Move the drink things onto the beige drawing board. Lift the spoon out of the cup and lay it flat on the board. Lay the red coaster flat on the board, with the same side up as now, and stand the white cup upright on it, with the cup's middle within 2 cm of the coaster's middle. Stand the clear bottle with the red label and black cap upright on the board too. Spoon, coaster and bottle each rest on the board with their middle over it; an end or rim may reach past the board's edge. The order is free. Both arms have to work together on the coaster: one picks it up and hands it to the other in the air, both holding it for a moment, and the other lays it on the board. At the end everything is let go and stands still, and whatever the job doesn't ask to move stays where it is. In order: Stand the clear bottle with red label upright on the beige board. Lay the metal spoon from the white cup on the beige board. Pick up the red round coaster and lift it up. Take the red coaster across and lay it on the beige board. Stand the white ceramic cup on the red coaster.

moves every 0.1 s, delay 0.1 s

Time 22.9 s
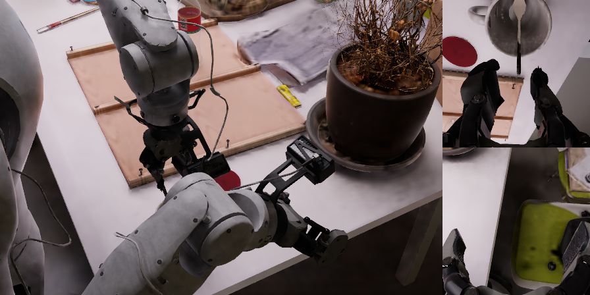C542 R540670388567558547558499419120e440666316 L479681417500600499419499442032e440596483

L491508507e500484502
L497508506
L498511503
L497512501
L498510501
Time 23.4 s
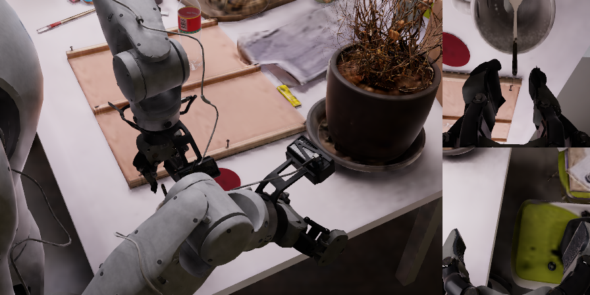C542 R540670388567558547558499419120e440666316 L475686420500600498419499442030e439594485

L499508501e503496496
L499507501e503494496
L500506502
L500506501
L499506501
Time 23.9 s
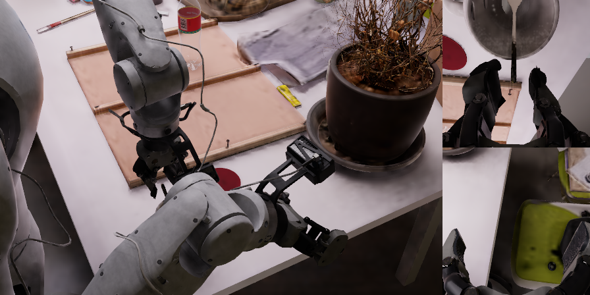C542 R540670388567558547558499419120e440666316 L475690420500600498419499442030e439594484

L499504501
L499502500
hold
hold
L500501500500500500470
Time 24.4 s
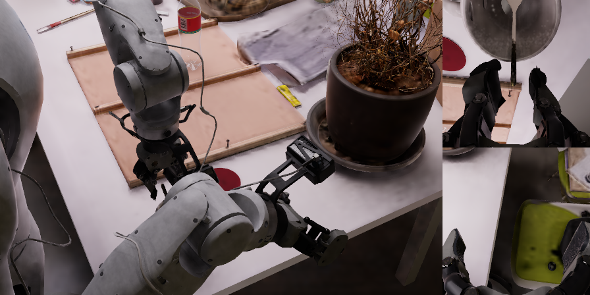C542 R540670388567558547558499419120e440666316 L475691421500600498419499442030e439594484

L500501500500500500470
L500501500500500500482
L500501500500500500495
L500500500500500500495
L500500500500500500495
L500481500
L500462500
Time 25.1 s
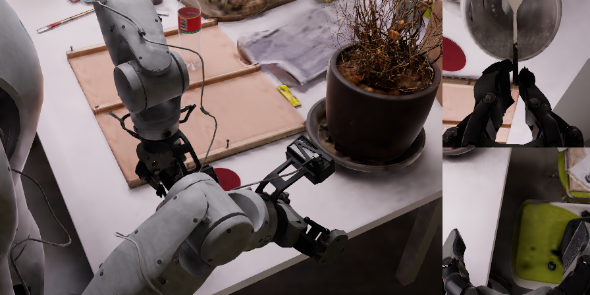C542 R540670388567558547558499419120e440666316 L474690421499600499419499442006e439593484

L503450500
L503449500
L502450499
L502450499
L502469499e496475499
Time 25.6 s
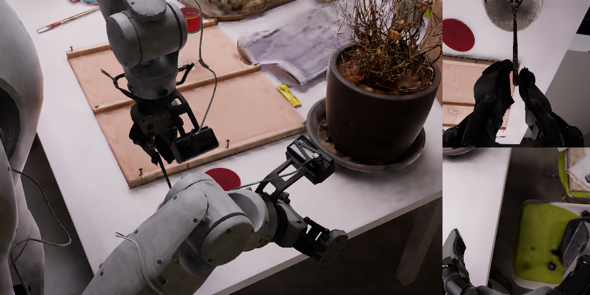C542 R540670388567558547558499419120e440666316 L474668421499600498419498441006e437583487

L502488500e499484497
L500498502
hold
hold
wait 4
R497500505498497500479 L503503509499497498495
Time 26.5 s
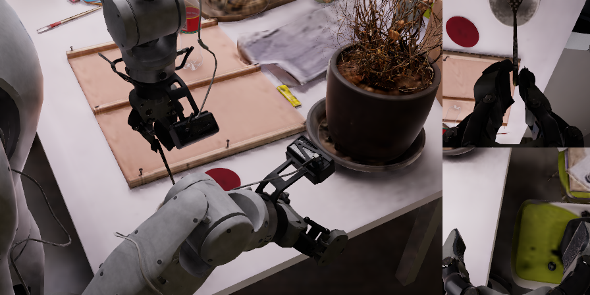C542 R540670388567558547558499419120e441666316 L475663421500600498419499442006e435577487

R494501510496493501479 L507507518498494496495
R492501514495490501487 L509512528497491494495
R491500516495489501500 L510515531496491493495e476503523
R491500516495489501500 L508514530496491493495e477504522
R492500516494489500500 L509513531496490493495
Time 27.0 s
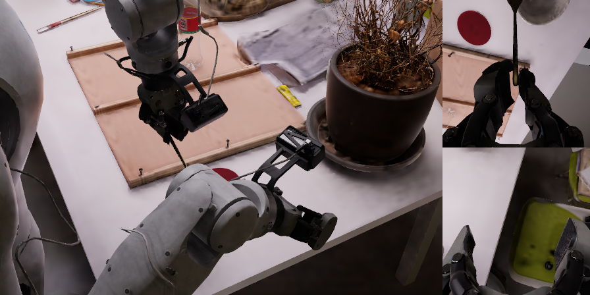C542 R536671394558562552570495428100e446665315 L480667431511599494426504433006e428579495

R491501516494489500500 L509514532495490493495
R491501516495489501500 L508515531496491494495
R492501515494489501500e523494496 L508515531496491494495
R492501516494489501500e526492495 L510515531496490493495
R492501515494490500500 L509514531496490494495
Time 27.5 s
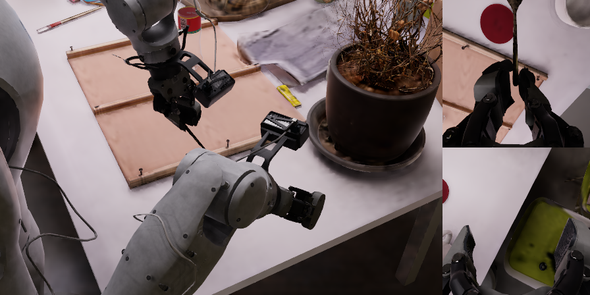C542 R532671401547568556581490443100e454664315 L485672445524596489437507422006e416583504

R492502515494489500500 L509514531496490494495e476517512
R491502516494488501500 L510515533496490493495e475518511
R492502515494490501500e526490498 L509515530495490493495
R492503516495490501500e528487496 L510514532495490493495
R492504515494488500500 L510515533496490493495
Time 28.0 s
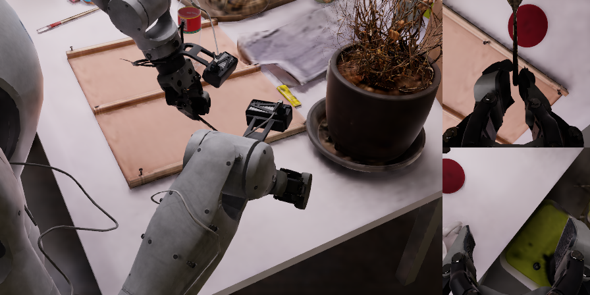C542 R526672410535574557591487461100e464661316 L490678461538591487452508412006e405590509

R492504515494489500500 L509515533496490493495
R492505515494490501500 L509515532496490493495
R490507517494489501500e526485503 L509516534496490493495
R491507516495489501500e529482500 L509516533496491494495
R494508513494489500500 L509515533496491494495
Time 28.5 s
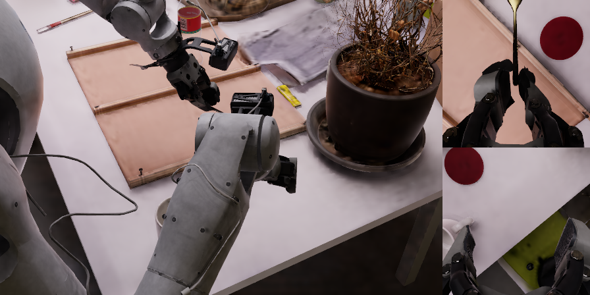C542 R521675418522580555597486481100e475656319 L496684476553584487468506405006e397595511

R493508515494489500500 L510514534496490493495e490517500
R491508516494489501500e521486511 L509514533496490493495e491517500
R491509516494489501500e524482509 L508519531496490494495
R494510514494489500500 L508522530496491494495
R492511515494489500500 L508524528497492494495
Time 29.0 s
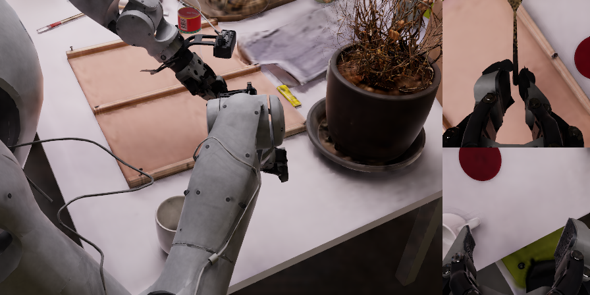C542 R516680425510587549599486505100e486649324 L502692493566574491486501401006e394603511

R491512516494490501500 L504530519498494497495
R490512517494489501500e519482516 L501536508
R491512516494489501500e521479515 L499538503
R493515516493487500500 L498529503e505520493
R489519521492485501500 L498521502e501516495
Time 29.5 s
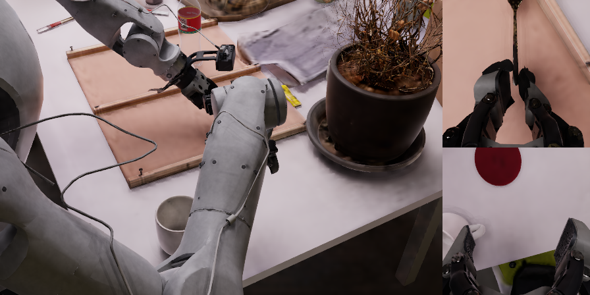C542 R511687433499591540596490526100e492642333 L504706500570571494492499400006e398611509

R487519522492486501500e510483534 L500510501
R490515519493488501500e511480529 L499504500
R495512514494490500500
R497507508497495500500
R496506507498496500500e506486510
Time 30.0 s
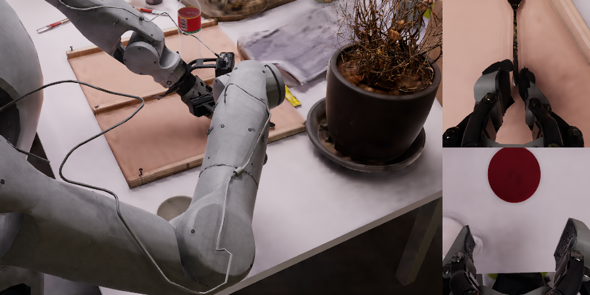C542 R506694442490595528588496547100e496636348 L504710500570572494492499400006e398614507

R496506507498495500500e508483512
R499505506497495499500
R499505505497496500500
R497504505498497501500
R498504505498497500500e504487509
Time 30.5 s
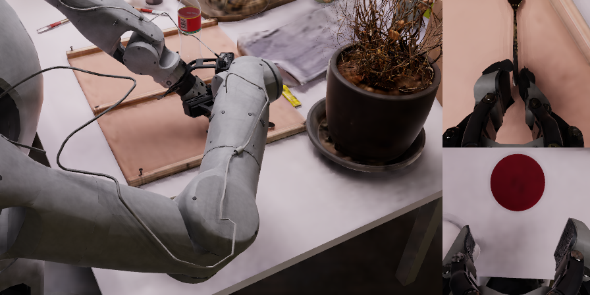C542 R504697445487596524584498554100e497632353 L504710500570572494492499400006e398614507

R498504505499497500500e505485509
R501503503498497499500
R499503502498497500500
R499501502
hold
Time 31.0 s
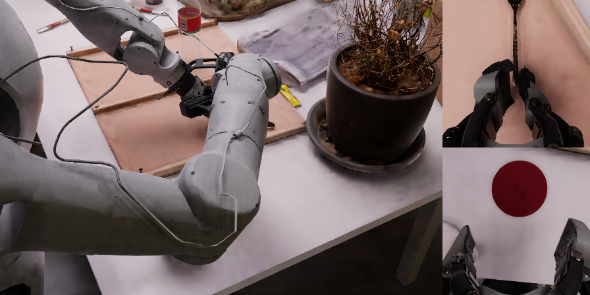C542 R503699447485597521581500558100e498628357 L504710500570572494492499400006e398614507

hold
hold
hold
L500500501500500499525
L500500500500500499525
L500501500500500500519
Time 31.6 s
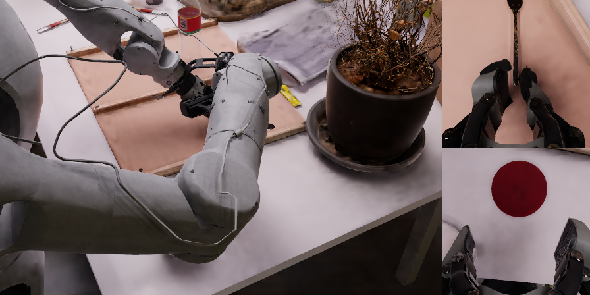C542 R503699447485597521581500558100e498628358 L504710500570571494493499400018e398614507

hold
hold
hold
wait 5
R498506503497500498500
R497512506495500496500
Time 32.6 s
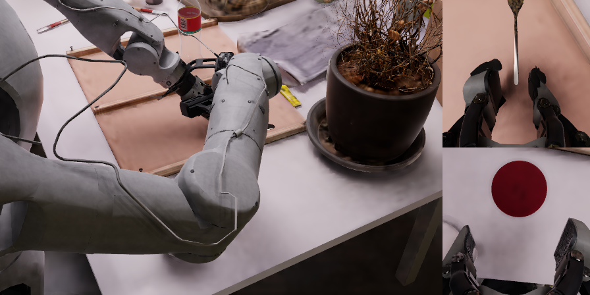C542 R503699447485597521581500558100e498628358 L504710500570571494493499400029e398614507

R494521511491500493500 L498488500
R494528513488501491500 L496476500
R493528511492500494500e478496536 L493467499498500501500
R496526505496500497500e484498523 L490464495497500501500
R502524501496501497500 L488463494496500501500
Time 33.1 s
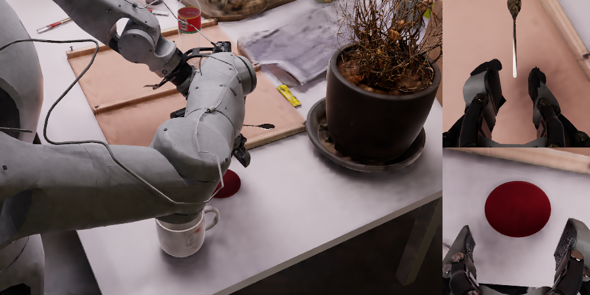C542 R500711452496600507581499558100e489627373 L501701499569572493493497400029e393609510

R499515501 L493476496
R498508500 L488483491494501502500
R500506500 L478484483490502505500
R500506500 L475481483489502505500e475494502
R499504500 L476480482489502505500e475495501
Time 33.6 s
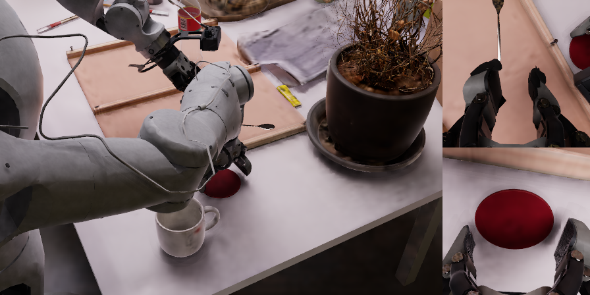C542 R500716452498600504582499558100e484628378 L493691494565574483491485402029e384603512

R499502500 L474482481488501505500
L475484482489501505500
L475483482488502506500
L476480481486502506500
L483484487490501504500
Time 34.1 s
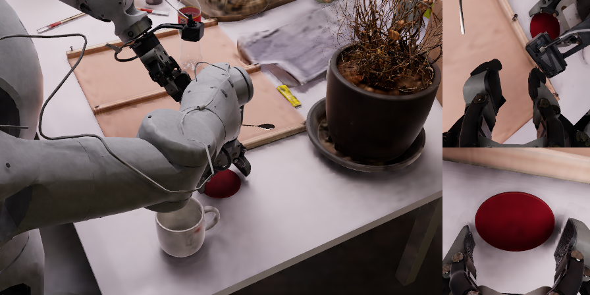C542 R500717452498600504582499558100e484628378 L481683485557575466491465407029e374600512

L485485488489502505500
Re503495500 L484482484485503507500
Re503495500 L491481489484502508500
R500500500 L500500500500500500500
R500500500 L500500500500500500500
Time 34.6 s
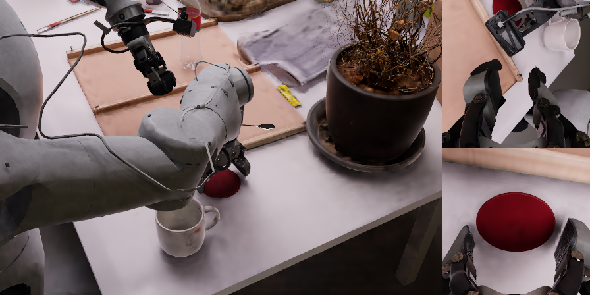C542 R500717452498600504582500557100e484627378 L474675478548570447493443418029e371598512

L493497492495501503500
L498498500
hold
hold
R500498500
R501497500
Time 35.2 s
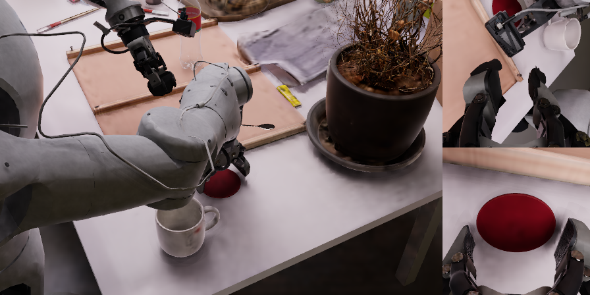C542 R500717452498600504582499558100e484627378 L473675477547569445494441420029e371598512

R501498500500501501494
R500499500500501501494
R501500500500500500488
R500500500500500500488
R500500500500500500488
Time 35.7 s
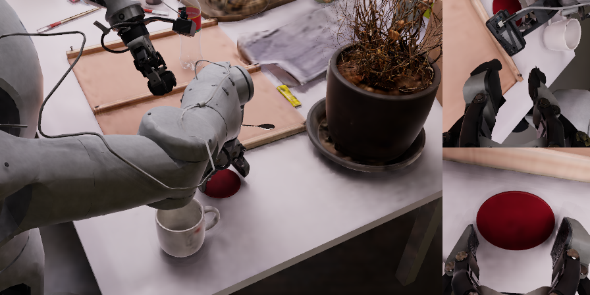C542 R500716452497600504582500557089e485627378 L473675477547569445494441420029e371598512

R500500500500500500488
R500500500500500500488
R500500500500500500494
R500500500500500500494
R500500500500500500494
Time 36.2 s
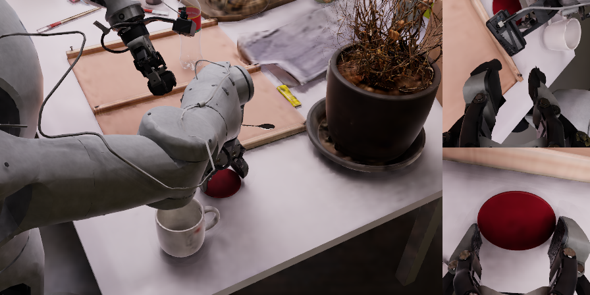C542 R500716452497600504582500557084e485627378 L473675477547569445494441420029e371598512

R500500500500500500504
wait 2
R500488500
R500477500
R501467499503502501500 L503500498497500501500
R501464497505504502500 L506499495495500502500
R502464495506505502500 L508499494495501503500
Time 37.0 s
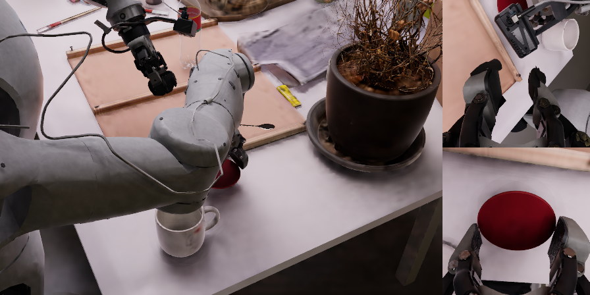C542 R500707452496600506583500555084e490624373 L473674477546568444494439421029e372598512

R501465492509508504500 L513499490491502504500
R501465488512510505500 L520497487487501505500
R502466485513511505500e524490452 L523498487486501507500
R500466486513512506500e519490453 L522499486486502507500
R502467484512512505500 L522500486486502506500
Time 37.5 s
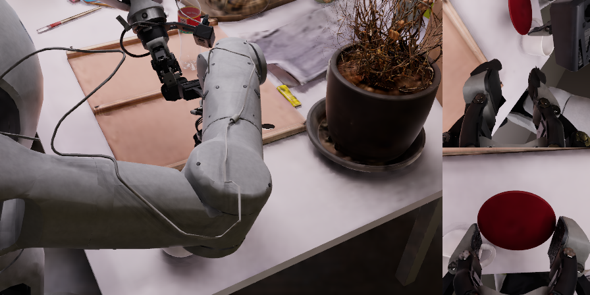C542 R500690447491596526592498539084e502621354 L481673471538559429499424435029e384603512

R501470486512511505500 L520500488487501506500
R499480491508506504500 L514501492492501504500
R498492496503502502500 L513501492492501504500
R498498499 L514499491490501505500
L514500491491501504500
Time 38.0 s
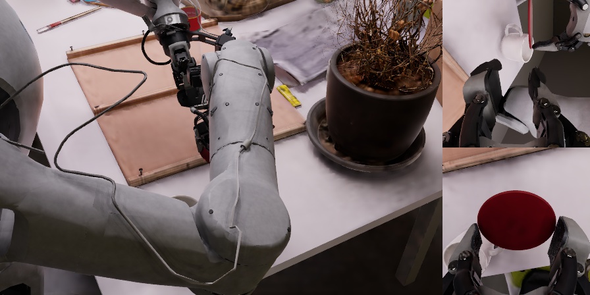C542 R500680443490591539596500526084e505620340 L490672465531547418505413452029e398608509

L508501495495500502500
L506502496496500502500
Re502494500 L506500495495500503500
Re502493500 L507500494496501503500
L506501495496500502500
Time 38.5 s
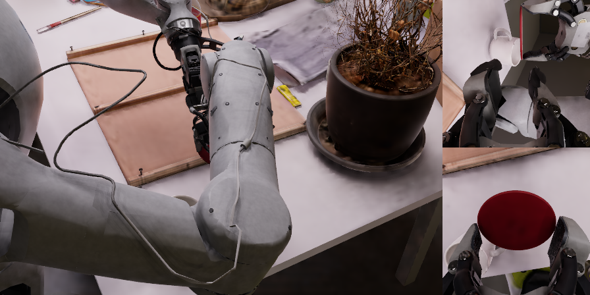C542 R500680443489591539596500526084e505620340 L494671463528540413508409460029e405612506

L506500496496500502500
L504501496496500502500
L506500496497500502500
L504501496497500502500
L502501497
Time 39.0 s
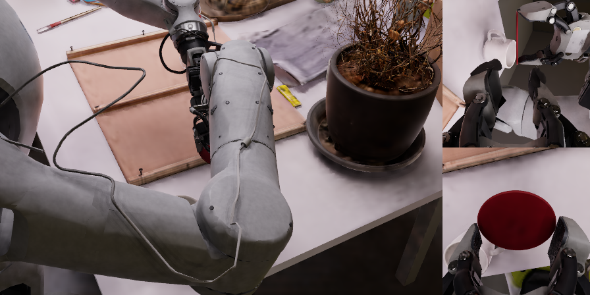C542 R500680443489591539596500526084e506619340 L497671461527536411511407466029e409614503

hold
hold
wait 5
L503503488501501499500
L505506479
L504506475
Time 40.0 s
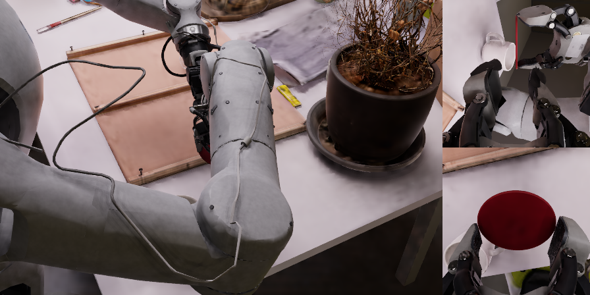C542 R500680443489591539596500526084e506619340 L498672458527535410510406466029e411615502

L502507481
L502506485
L501505488
L500503492
L500503494
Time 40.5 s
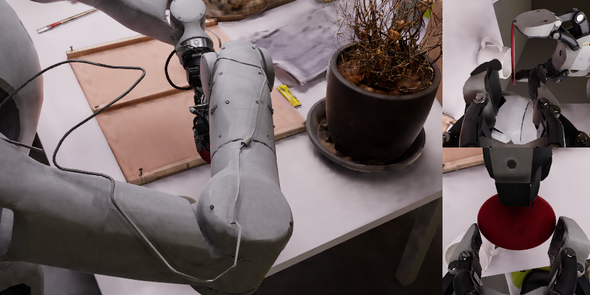C542 R500680443489591539596500526084e506619340 L500674450527535410510406466029e412617501

L501504494
L501504493
L501504494
L500504494
L500504493
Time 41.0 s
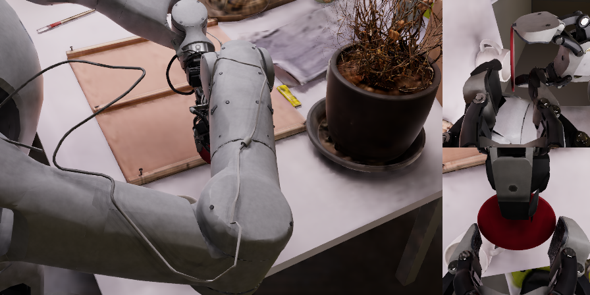C542 R500680443489591539596500526084e506619340 L501675448527535410510406466029e413617500

L500503495
L499501497501501500471
L499501499501501500471
L500500500500500500483
hold
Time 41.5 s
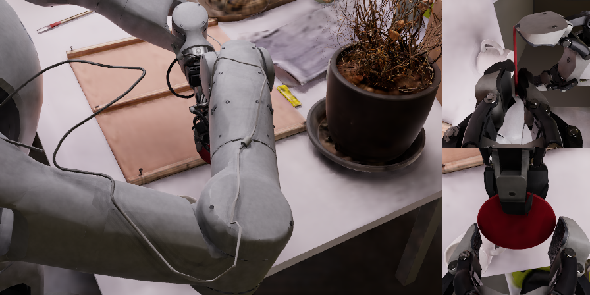C542 R500679443489591539596500526084e506619340 L500677446526536410510407465003e414618500

hold
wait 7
R500501500500500500528
R500501500500500500528
R500501500500500500519 L499503500
L498504500
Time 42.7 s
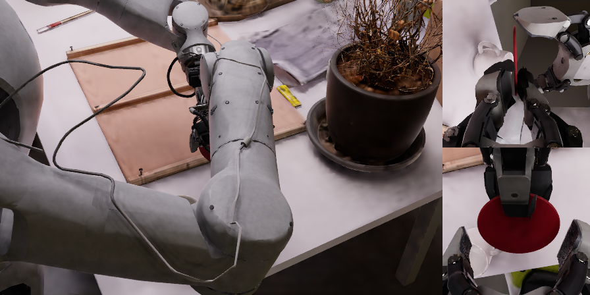C542 R500680443490591539596500526109e506619340 L501675446527535410510406467003e414618500

L498503500
L498502501
L499502501
L499502500
hold
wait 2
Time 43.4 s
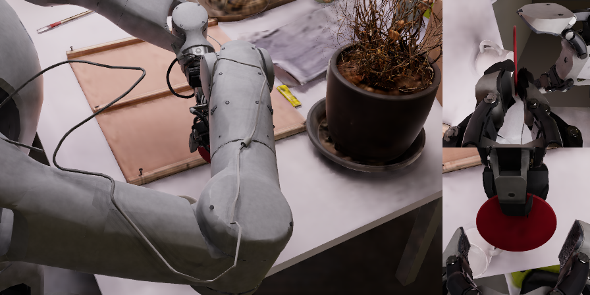C542 R500680443490591539596500526111e506619339 L501676446526535410510406466003e413618500

hold
R500493496 L497496511
R500486492 L494491522
R498486489501503500509 L493490532501498500498
R495492488502505500509 L491492535502497500498
R492496486502504500506 L489494536502496500498
R494497491 L494495523
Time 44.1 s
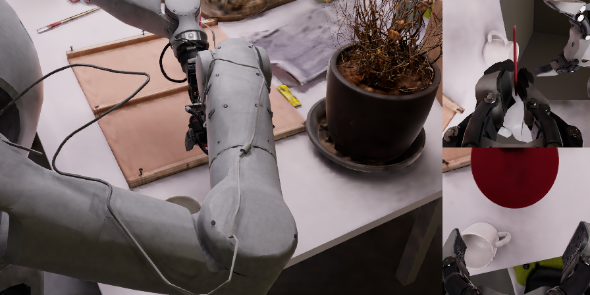C542 R500676438492591541598499521119e506618334 L496674458528537412512407465003e409615503

R493499490502504500500 L491503520502495500498
R490500486503507500500 L487511523504493501498
R487502482503507501500 L482517529505491503498
R490501487502504501500 L487511517503494502498
R491501487502504500500 L487511518503494502498
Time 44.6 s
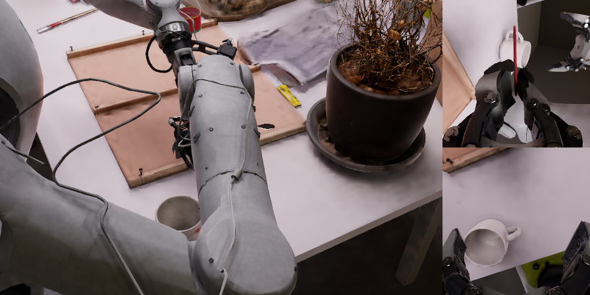C542 R496676432496589545599499512120e505619325 L490678471537543418518410461003e399613507

R489501486503506500500 L485514522504492502498
R486503483503507500500 L481518528505490503498
R490502488502504500500 L487512517503494502498e483503502
R489502487502504501500 L489515516502495501498e487506500
R489502485503507500500 L488518519502493501498
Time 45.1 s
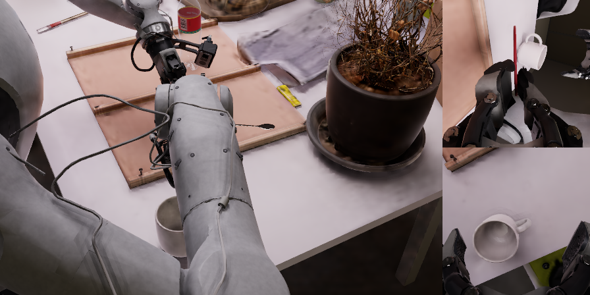C542 R492676425501587550600498501120e503621316 L483685481545550426527413458003e390612509

R486503482503507500500 L484525525504491502498
R489503487501504501500 L489516516503495502498
R490503487502505501500 L495519506
R490502486503506500500 L500524503
R487503484502505501500 L498527501
